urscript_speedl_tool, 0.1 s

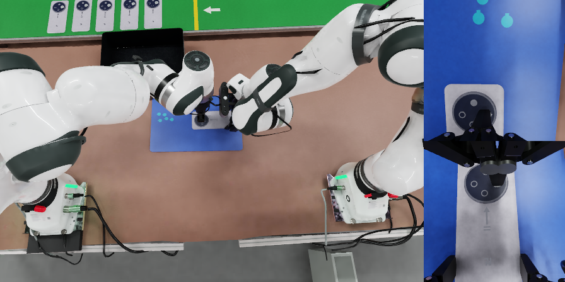R 61 1020 419, -35 94 0, -2 -1 100, 73. L -39 999 430, 0 100 0, -4 0 100, 1. Camera 1029, 0 95 31, 100 0 0

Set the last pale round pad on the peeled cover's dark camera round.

speedl(in_tool([0.000, 0.000, 0.000, 0.00, 0.00, 0.00]), a=5) # right
rq_move(84) # right
speedl(in_tool([0.000, -0.002, 0.013, 0.00, 0.00, 0.00]), a=5) # left
rq_move(255) # left
